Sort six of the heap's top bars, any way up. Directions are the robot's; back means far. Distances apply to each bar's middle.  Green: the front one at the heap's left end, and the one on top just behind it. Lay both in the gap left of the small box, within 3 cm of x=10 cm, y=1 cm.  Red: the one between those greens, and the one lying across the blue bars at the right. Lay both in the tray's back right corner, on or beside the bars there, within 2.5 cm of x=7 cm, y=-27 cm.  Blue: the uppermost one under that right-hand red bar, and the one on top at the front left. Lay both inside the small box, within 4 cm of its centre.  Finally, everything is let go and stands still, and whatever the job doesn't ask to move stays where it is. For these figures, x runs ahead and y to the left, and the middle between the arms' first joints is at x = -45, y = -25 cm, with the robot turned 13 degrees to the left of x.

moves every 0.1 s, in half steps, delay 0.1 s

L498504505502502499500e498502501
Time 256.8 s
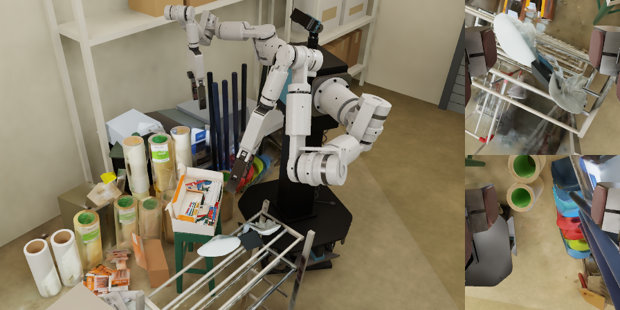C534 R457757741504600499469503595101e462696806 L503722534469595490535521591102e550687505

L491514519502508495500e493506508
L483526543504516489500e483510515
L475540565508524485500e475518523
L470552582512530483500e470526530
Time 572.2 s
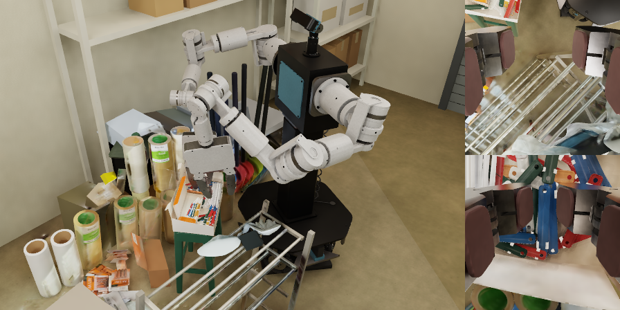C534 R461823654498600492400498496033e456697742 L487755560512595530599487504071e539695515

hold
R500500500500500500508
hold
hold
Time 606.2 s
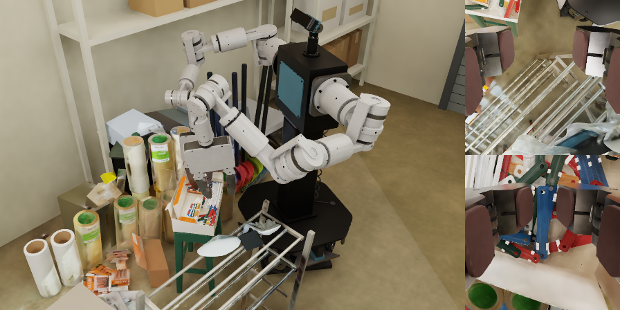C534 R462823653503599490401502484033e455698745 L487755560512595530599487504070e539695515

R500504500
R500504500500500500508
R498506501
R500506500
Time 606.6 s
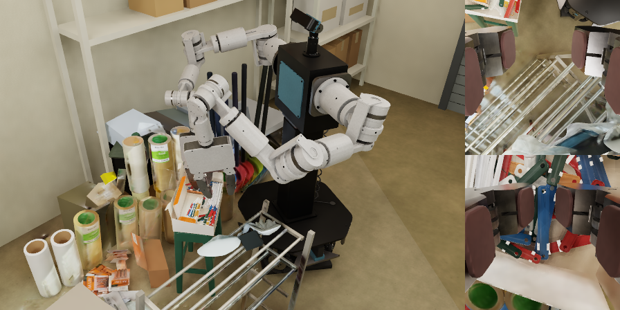C534 R462823654503599490401502484028e455698745 L487755560512595530599487504070e539695515

R500506500500500500508
R500506500
R500504500
R500502500500500500506
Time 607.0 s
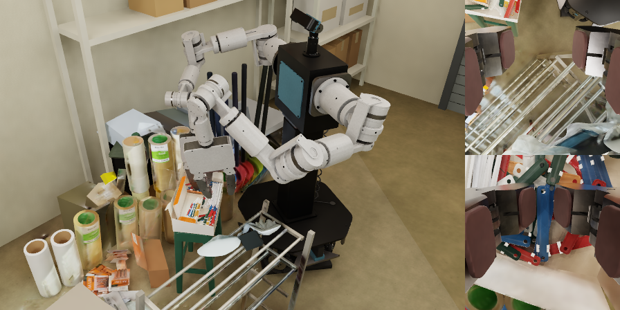C534 R462824654503599490401502485030e455699745 L487755560512595530599487504072e539695515

hold
R500500500500500500506
hold
hold
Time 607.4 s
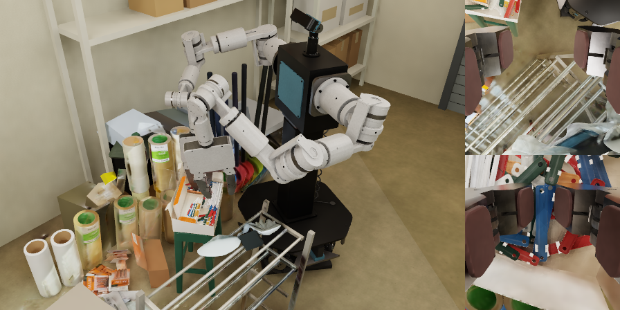C534 R462824654503599490401502485031e455699745 L487755560512595530599487504073e539695515

hold
hold
hold
hold
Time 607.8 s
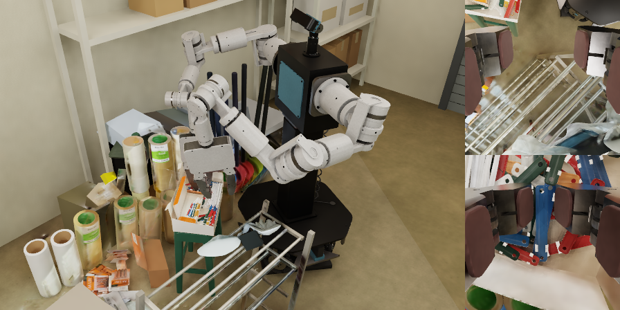C534 R462824654503599490401502485031e455699745 L487755560512595530599487504072e539695515

hold
hold
hold
hold
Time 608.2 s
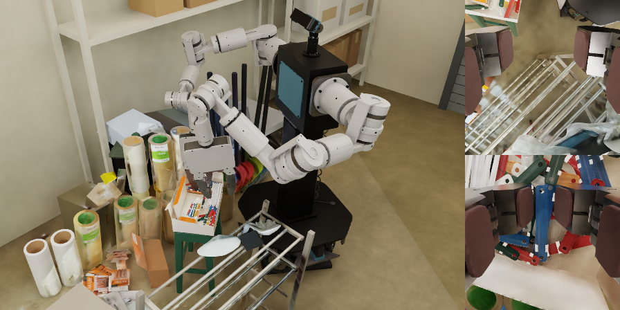C534 R462824654503599490401502485031e455699745 L487755560512595530599487504071e539695515

hold
hold
hold
hold
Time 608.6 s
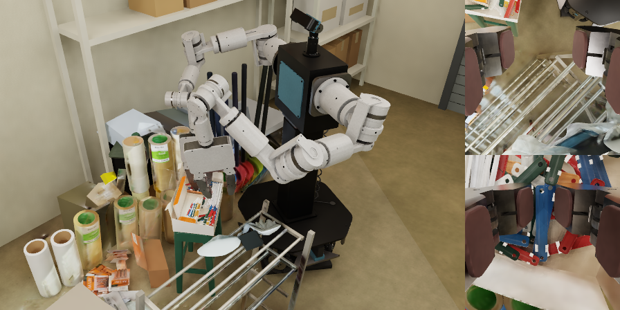C534 R462824654503599490401502485031e455699745 L487755560512595530599487504070e539695515

hold
hold
hold
hold
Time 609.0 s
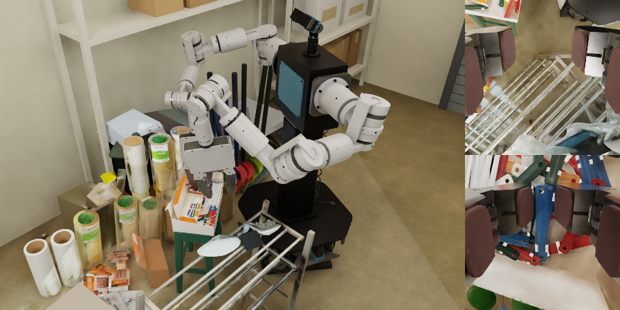C534 R462824654503599490401502485031e455699745 L487755560512595530599487504070e539695515

hold
hold
hold
hold
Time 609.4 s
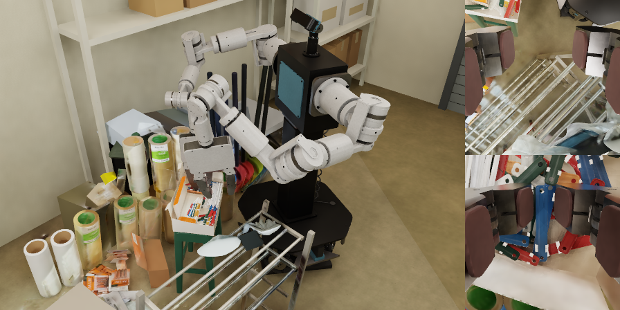C534 R462824654503599490401502485031e455699745 L487755560512595530599487504072e539695515

hold
hold
hold
hold
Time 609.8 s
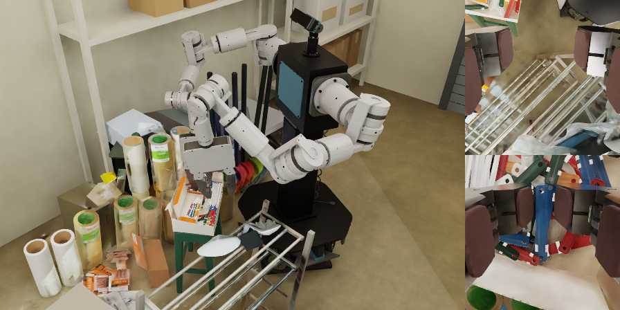C534 R462824654503599490401502485031e455699745 L487755560512595530599487504073e539695515

hold
hold
hold
hold
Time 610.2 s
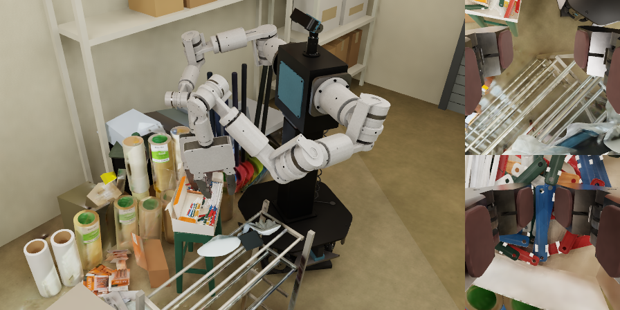C534 R462824654503599490401502485031e455699745 L487755560512595530599487504071e539695515

hold
hold
hold
hold
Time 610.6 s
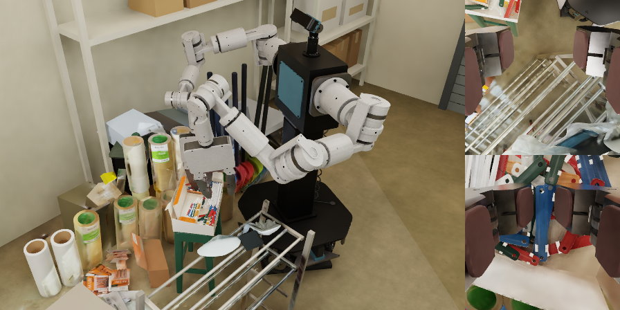C534 R462824654503599490401502485031e455699745 L487755560512595530599487504070e539695515

hold
hold
hold
hold
